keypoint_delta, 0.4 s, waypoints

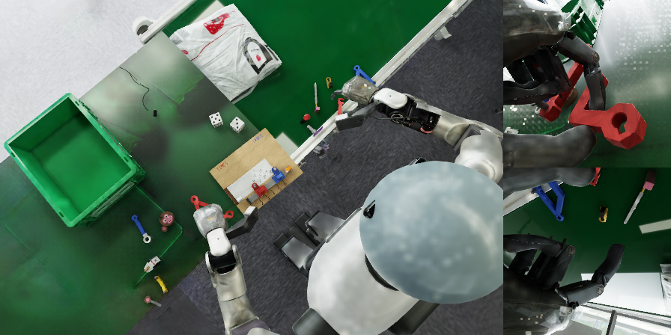R 304 1107 423, -25 97 2, -66 -18 73, 55, tips 96 90 104, 39 161 136, 15 103 70, -4 109 76, -20 105 68. L -106 1140 38, -4 100 -3, 44 -1 -90, 12, tips 91 -112 95, 40 -132 129, 15 -101 70, -3 -112 70, -17 -107 70. Camera 1236, -1 98 18, 100 1 0

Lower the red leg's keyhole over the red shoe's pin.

R500500500503501496497500503t500501500i500500500 L570510594494500515515500497t500500500i500500500m500500500
